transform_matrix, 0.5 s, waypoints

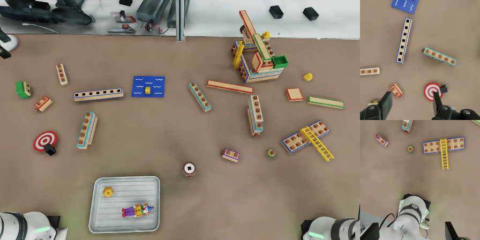R 232 -534 540, -12 6 -99, 39 -92 -10, 87. L 460 485 448, 5 -12 -99, -94 -35 -1, 58. Camera 11 -1 904, 45 0 -89, 2 -100 1
right matrix: 0.913 0.389 -0.121 0.232 0.397 -0.916 0.055 -0.534 -0.089 -0.099 -0.991 0.540; gripper: 0.087
left matrix: 0.350 -0.936 0.051 0.460 -0.928 -0.353 -0.120 0.485 0.130 -0.005 -0.991 0.448; gripper: 0.058

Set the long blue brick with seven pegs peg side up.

right matrix: 0.913 0.390 -0.120 0.232 0.399 -0.915 0.056 -0.534 -0.088 -0.099 -0.991 0.540; gripper: 0.088
left matrix: 0.239 -0.971 -0.009 0.530 -0.964 -0.238 0.121 0.410 -0.120 -0.021 -0.993 0.270
